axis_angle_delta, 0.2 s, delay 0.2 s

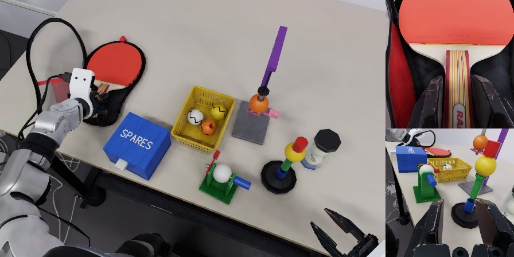R 279 -216 133, 45 89 -11, 89 -43 16, 32. L 386 364 18, 77 19 -61, 24 -97 0, 28. Camera 74 -59 687, 43 21 -88, 44 -90 0

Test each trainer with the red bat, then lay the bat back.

right position: -0.6 -0.9 0.2; rotation: 0.17 0.61 -0.77 1.8
left position: -0.1 -0.4 1.5; rotation: -0.66 0.49 -0.57 0.8; gripper: 0.0
